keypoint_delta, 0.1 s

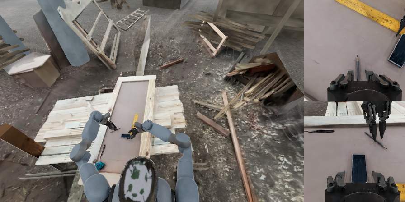R -230 1231 626, -68 73 4, 10 3 99, 65. L -363 1245 710, 40 91 10, 42 -8 -90, 28. Camera 1265, 0 75 66, 100 0 0

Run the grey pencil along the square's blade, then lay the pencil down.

R510464501497499497498498506 L499468488502498498498498507
